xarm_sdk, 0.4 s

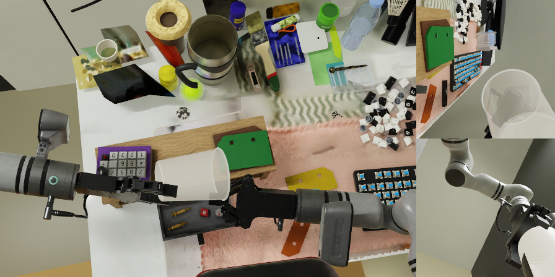R 234 9 218, 22 97 -5, 87 -17 45, 4. L 245 91 263, -23 -94 -24, 2 -25 97, 63. Camera 126 36 989, 27 -4 -96, -14 -99 0
right.set_servo_cartesian([234.0, 9.2, 217.7, 95.8, -62.9, 162.2])
right.set_gripper_position(51)
left.set_servo_cartesian([245.2, 91.0, 263.2, 104.0, 4.3, -12.9])
left.set_gripper_position(831)

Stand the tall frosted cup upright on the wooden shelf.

right.set_servo_cartesian([241.3, 12.9, 219.2, 98.5, -60.9, 159.4])
right.set_gripper_position(0)
left.set_servo_cartesian([249.4, 128.6, 269.0, 107.1, 3.2, -13.5])
left.set_gripper_position(850)
